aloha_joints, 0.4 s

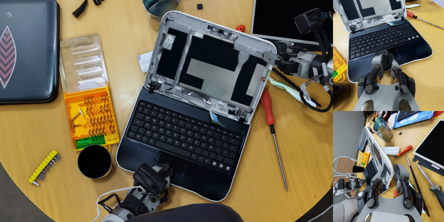R joints -75 -29 79 -89 5 -16 47, 484 -324 143, 59 62 -52, 30 -76 -58, 27. L joints 110 -86 -64 -108 106 -24 -9, 291 -40 43, 59 -71 -39, -78 -63 -4, 0. Camera 177 -14 1248, 21 -5 -98, -22 -97 0
[1.928, -1.495, -1.123, -1.885, 1.844, -0.425, -0.164, 0.00, -1.317, -0.512, 1.382, -1.553, 0.090, -0.274, 0.814, 0.23]

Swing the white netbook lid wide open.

[1.928, -1.494, -1.124, -1.885, 1.843, -0.428, -0.170, 0.00, -1.331, -0.490, 1.398, -1.542, 0.117, -0.299, 0.824, 0.34]
